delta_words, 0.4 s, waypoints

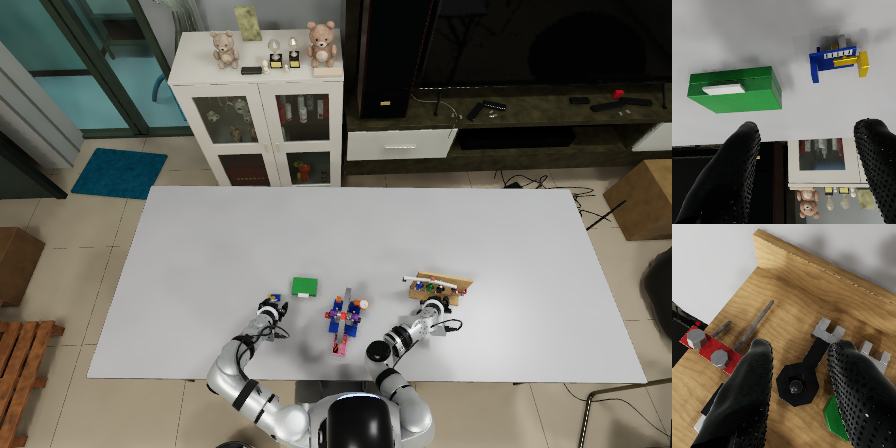R 352 1099 339, 51 65 56, -84 52 16, 29. L -188 1090 321, 13 75 64, -98 -1 21, 49. Camera 1169, 0 87 49, 100 0 0

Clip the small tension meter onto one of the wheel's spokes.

R right 0 open 1 L left 24 down 32 away 17 tipnear 1 ccw 11 tipright 1 open 1
